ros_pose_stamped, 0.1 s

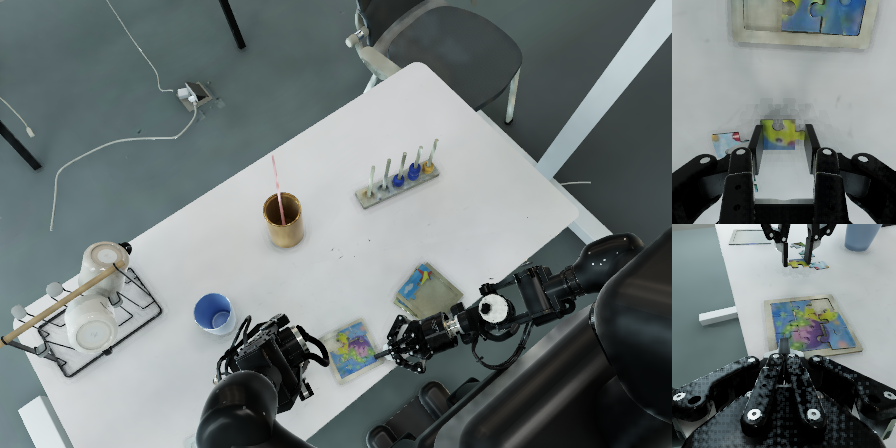R 233 60 18, 30 82 -49, 94 -34 0, 0. L 315 223 32, 0 0 -100, -99 14 0, 38. Camera 157 236 1108, 32 -24 -92, -60 -80 0
right_pose: {position: {x: 0.2325, y: 0.0596, z: 0.0182}, orientation: {x: -0.707, y: -0.497, z: -0.413, w: 0.287}}
right_gripper: {position: 0.0000}
left_pose: {position: {x: 0.3148, y: 0.2234, z: 0.0318}, orientation: {x: 0.655, y: -0.756, z: 0.000, w: 0.002}}
left_gripper: {position: 0.0379}

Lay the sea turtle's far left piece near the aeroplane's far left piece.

right_pose: {position: {x: 0.2325, y: 0.0596, z: 0.0182}, orientation: {x: -0.708, y: -0.497, z: -0.412, w: 0.287}}
left_pose: {position: {x: 0.3154, y: 0.2594, z: 0.0309}, orientation: {x: 0.668, y: -0.745, z: 0.002, w: -0.001}}
left_gripper: {position: 0.0357}
